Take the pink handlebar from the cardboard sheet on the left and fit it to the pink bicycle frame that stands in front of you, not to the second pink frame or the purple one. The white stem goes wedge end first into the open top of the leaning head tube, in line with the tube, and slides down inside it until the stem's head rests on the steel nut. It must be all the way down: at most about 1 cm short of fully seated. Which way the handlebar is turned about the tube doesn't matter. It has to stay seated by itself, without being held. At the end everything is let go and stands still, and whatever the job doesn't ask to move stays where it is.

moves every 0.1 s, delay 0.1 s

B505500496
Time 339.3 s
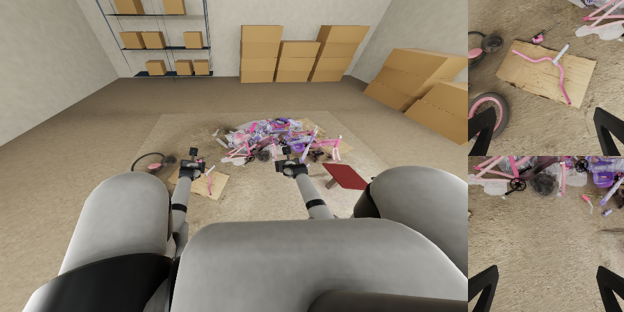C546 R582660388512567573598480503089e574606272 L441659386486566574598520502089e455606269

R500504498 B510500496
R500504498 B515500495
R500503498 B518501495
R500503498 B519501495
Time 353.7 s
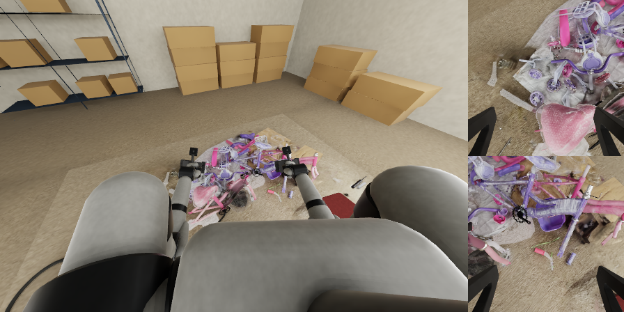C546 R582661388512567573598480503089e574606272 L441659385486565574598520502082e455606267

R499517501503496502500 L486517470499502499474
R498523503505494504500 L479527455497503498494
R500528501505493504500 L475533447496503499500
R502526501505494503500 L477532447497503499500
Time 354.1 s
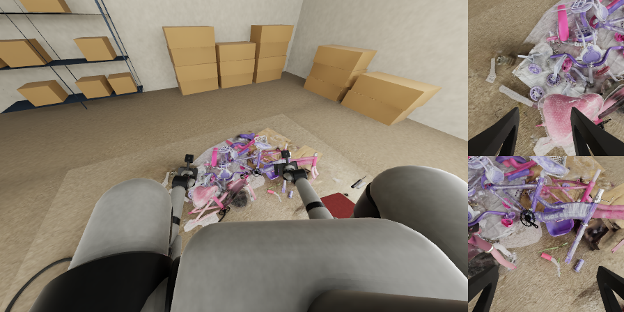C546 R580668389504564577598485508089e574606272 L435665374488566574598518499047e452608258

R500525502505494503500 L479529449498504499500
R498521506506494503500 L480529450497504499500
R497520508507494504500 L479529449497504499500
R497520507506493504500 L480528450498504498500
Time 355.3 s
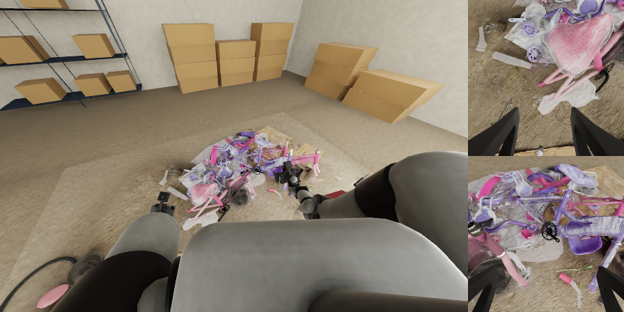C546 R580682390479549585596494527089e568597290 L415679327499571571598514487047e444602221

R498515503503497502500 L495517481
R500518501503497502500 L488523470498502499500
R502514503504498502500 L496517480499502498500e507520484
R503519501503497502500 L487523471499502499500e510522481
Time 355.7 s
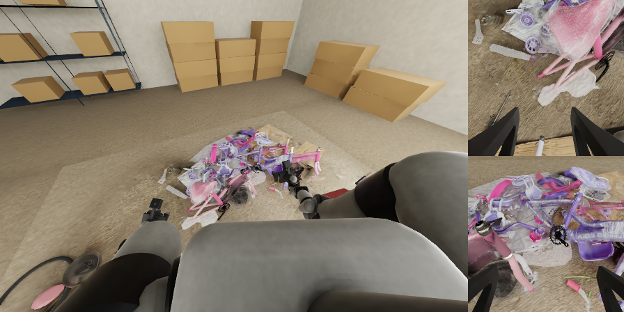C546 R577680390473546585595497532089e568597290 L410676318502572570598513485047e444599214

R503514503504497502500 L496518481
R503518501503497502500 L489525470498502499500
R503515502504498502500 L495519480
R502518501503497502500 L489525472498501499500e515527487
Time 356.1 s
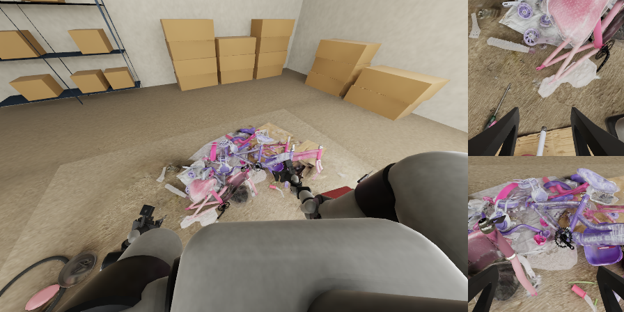C546 R577677391467541585593499537089e569597289 L406673308504572569598512482047e447597208

R503514502504497501500 L495519481e521530492
R504517501503498501500 L490525473499501499500
R504515501504498502500 L495520481
R502519500503497502500 L487526474499501499500e522535498
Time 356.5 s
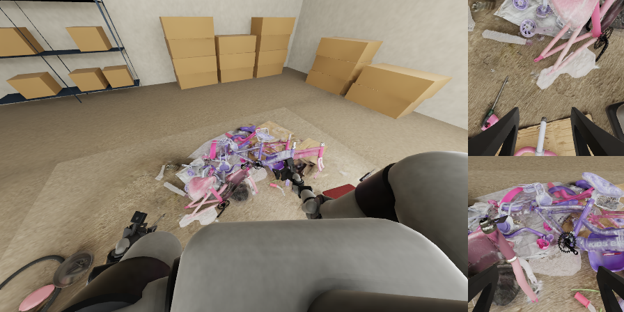C546 R577673392463537585591499540089e570597289 L403671301507573568597511479047e453598205

R503516501503497502500e506523502 L494521483e521534500
R502518501503497502500e506524503 L489528475499500498500
R502517501503497501500 L493518487
R499517502504496502500 L488526479499501499500e510533502
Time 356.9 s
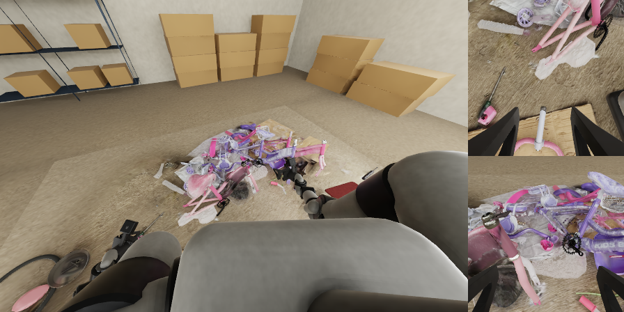C546 R577671391459533585590501544089e571597289 L399670292509574567597509477047e459600204

R500513504504496502500 L494521486e515535504
R500518502503497502500 L489530478499500499500
R502514504504497501500 L493520489
R502516502504497502500 L489529483499501499500e505535508
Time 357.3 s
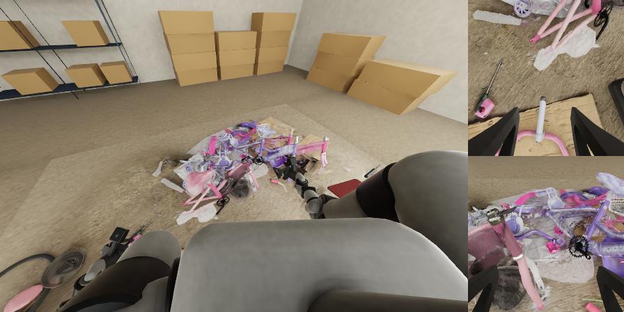C546 R575668391453529583587502549089e572597289 L396669285511574566597508475047e462601205

R504513504504497502500 L494520491e511537510
R503516503503497501500 L490531484500500499500
R504512504505498501500 L494522491
R502515503504498502500 L490531486499501499500e501535512
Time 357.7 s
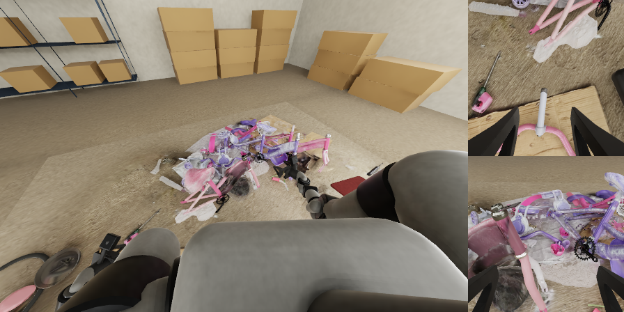C546 R575664391448525582585503553089e572596289 L393668279513575565596507474047e464602207

R503513504504497502500e505524504 L493520493e507538514
R502517502503497502500e505524505 L491533488500501498500
R503513503504497501500 L494524493
R500517502504497502500 L490534488499501499500e497535514
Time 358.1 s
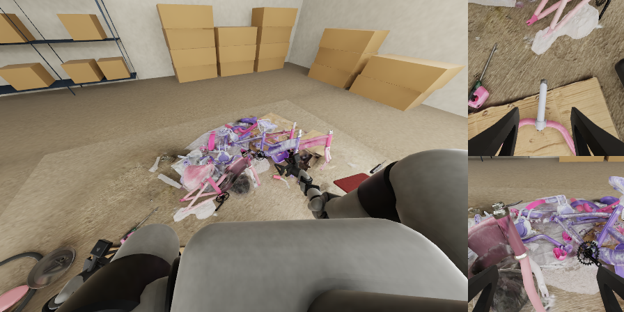C546 R575659392444519581582503557089e573595290 L389668273515575564596505472047e464604211

R502515503504497502500 L493521496e504537515
R502518502503497502500 L492534492500501499500
R504514503504497501500 L496525495
R502517501504497501500 L491536490499501499500
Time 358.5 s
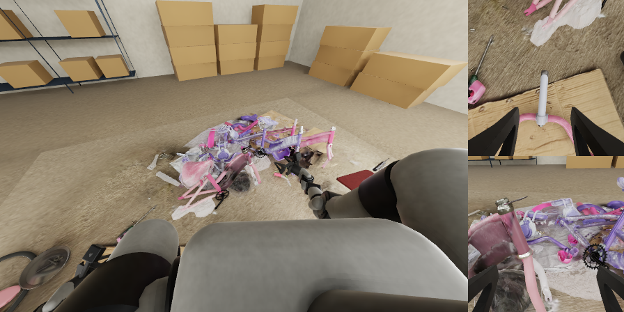C546 R574655393440515579580504560089e574594291 L386667270516576563595505470047e463605214

R504514503504497502500 L493523497e497533508
R502517502504497502500 L490535491499501499500e491533511
R504513504505497502500 L494524498
R502518502503497502500 L493538494499502498500
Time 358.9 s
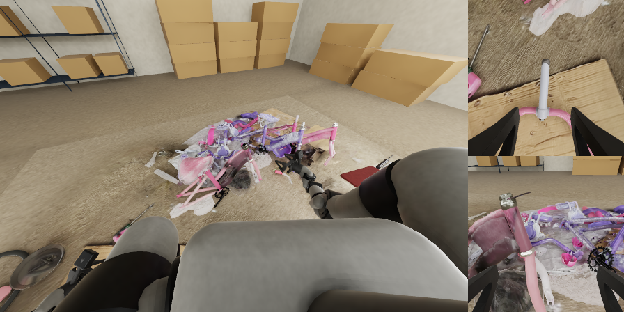C546 R574650393436510576577503564089e574594291 L383667267517576562595504469047e460605216

R503515503504497502500 L494526498
R502518502503497502500 L491538493
R503515503504497501500 L494525498
R502518501503497502500 L492538493499501499500
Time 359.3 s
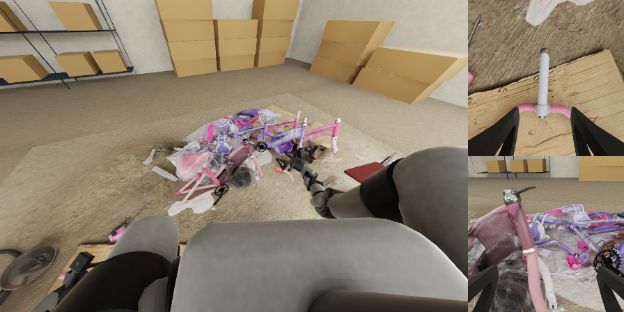C546 R573646393432505574574503567089e575593292 L380668265520577561594502467047e456604217

R503514502505497502500 L494525498
R502518501504498502500 L492538494499502499500
R503515503504497502500 L494526499
R502519501503497502500 L492539495499501499500
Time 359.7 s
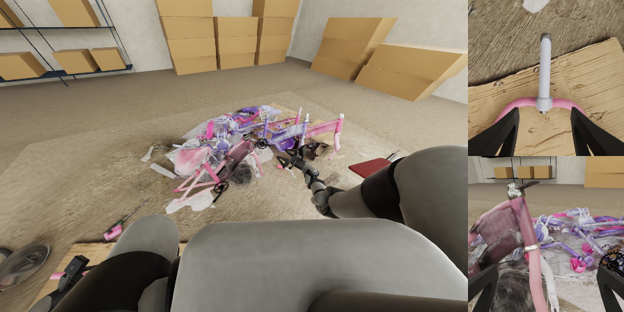C546 R573641393429500571571503571089e576592293 L378669263521577560594501465047e452603217

R504514504504497501500 L493526499
R502518501503497502500 L492538495499501499500
R503515503504497502500 L493525499
R503517503504496502500 L494530496499501499500
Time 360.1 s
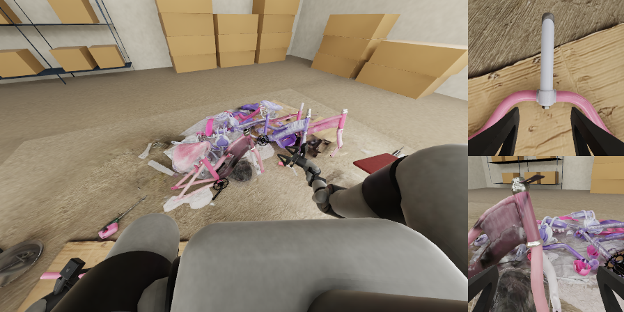C546 R573636394426496567567502574089e576590294 L375670261523577559593500464047e448602218

R502517502503497502500 L492530498500502500500
R503513503504497502500 L496525496
R502510502503498501500 L498516502
R503508502502499501500 L496512502
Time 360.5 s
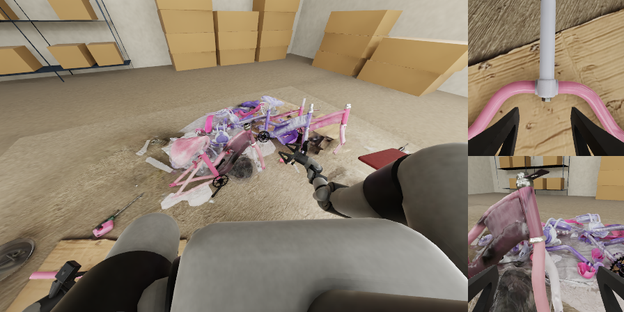C546 R572631394424492564564500577089e577589295 L373669260524577558593500462047e445600219

R503503501 L498511498
R503500502 L499505500
R503499501
R503498501
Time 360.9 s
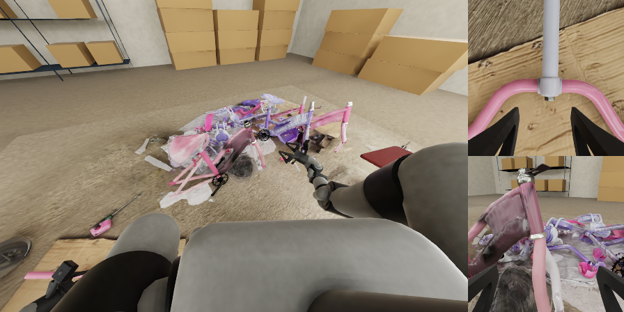C546 R572630394423491563564500577089e577589295 L372668259524578559593500463047e445600219

R503498501
R503498501
R502499500
hold
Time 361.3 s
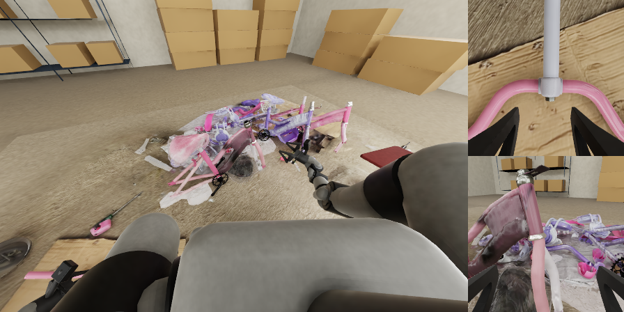C546 R573629394423490564564500577089e577589295 L372668259524577559593500462047e445600219

hold
hold
hold
L505513505
L509525510500501500500
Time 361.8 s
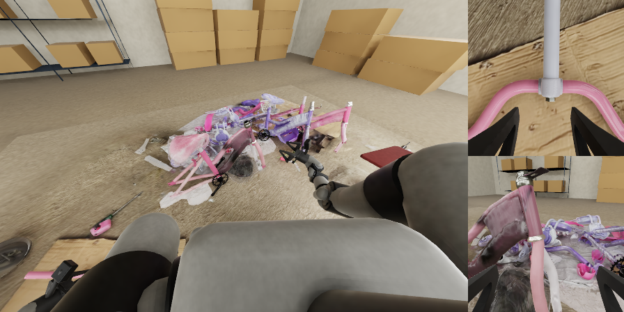C546 R573629395423490563564500577089e577589295 L373668260524577559593500462047e445600219

L506519508
L502514507
L500516507
L504517507
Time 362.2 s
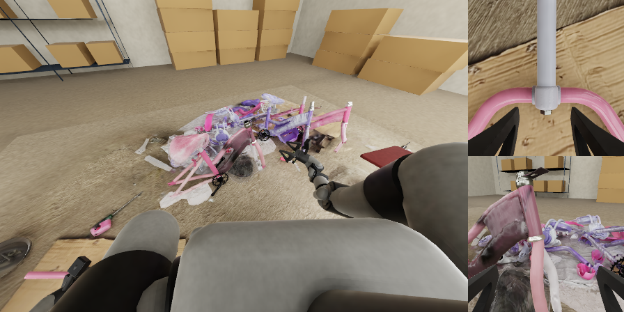C546 R573628395423490563564500577089e577589295 L376676263525577558592499461047e444601222

L502514505499500501500
L500511504
L501511504
L499508503
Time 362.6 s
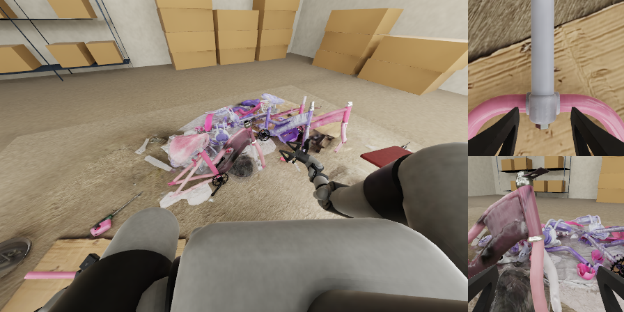C546 R573628395423490563564500577089e577589295 L377681265526577558592499461047e442601225

L499508503
L499508503
L499508503
L498507503
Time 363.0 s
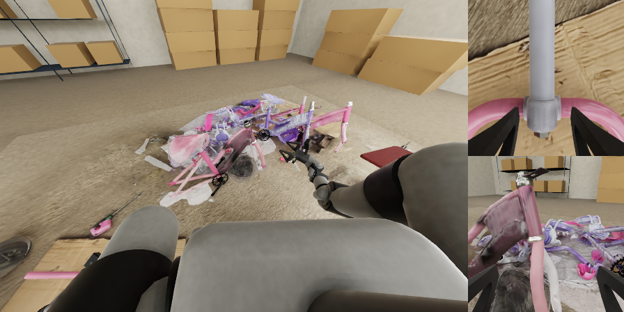C546 R573628395423490563564500577089e577589295 L378684266526577558592499461047e441601227

L498505502
L498502501500500501460
L498501500500500501460
L498501500500500501468
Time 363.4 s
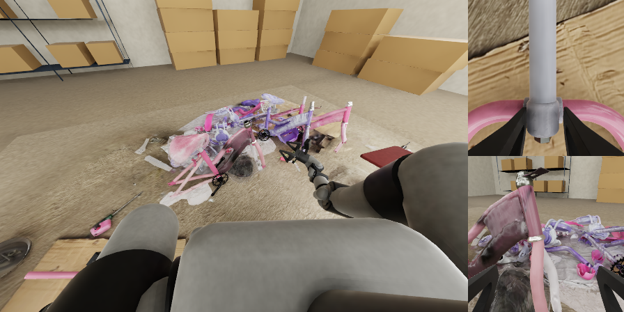C546 R573628395423490563564500577089e577589295 L378686267526578558592499460029e439601229

L499501500500500500476
L499501500500500500476
L499501500500500500476
hold
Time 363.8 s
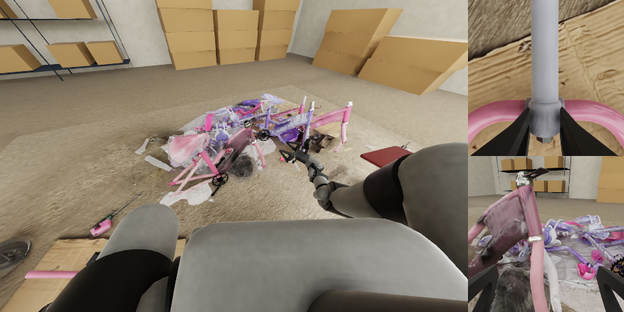C546 R573628395423490563564500577089e577589295 L378686267526578558592499460025e439601229

hold
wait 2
R500494500e500493501 L500494500e501494499
R500487500e500486501 L499487500e501487499
R499481500e500480500 L499481500e501481499
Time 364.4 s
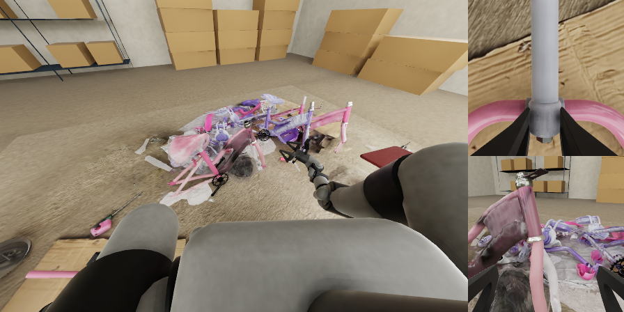C546 R574628395424490564564500577089e577589295 L378686267527578557591499460025e439600229

R498480500e500479500 L496475500e501479499
R498480499e500478500 L493471503502499503490e501479499
R498480500e500478500 L493471505502499503490e501479499
R498479500e500478501 L496473503e500478500
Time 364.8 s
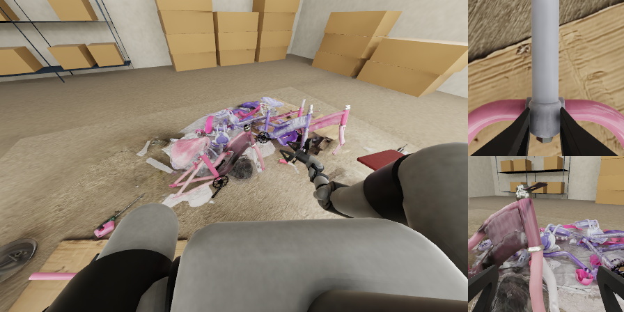C546 R574628395424490564564500577089e577589295 L379688266527578557592498460025e439601229

R498480500e500478501 L495474502e499478500
R498480499e500478500 L495473501e498477500
R498479500e500478500 L495473502e498477500
R498479500e500478500 L494472502e498477500
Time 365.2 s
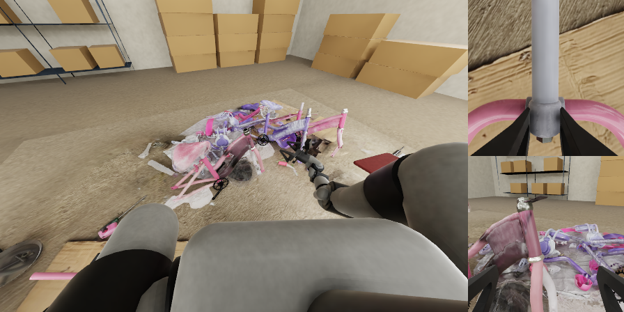C546 R574628395424490564564500577089e577589295 L379688266526578557592498461025e440601229

R498480500e500478500 L494473502e498477500
R498480500e500478500 L494473502e498477500
R498479500e500478500 L494472503e498477500
R498479500e499478500 L494472503e498476500
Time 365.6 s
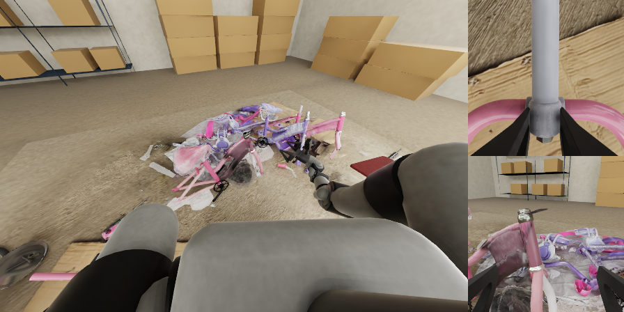C546 R574628395424490564564500577089e577589295 L379688265526578557592497461025e440601229

R498479500e499478500 L494472504e498477500
R498480500e499478500 L494471503e498477500
R498481499e500478500 L494471504e498477500
R498480500e500478500 L494471504e498477500
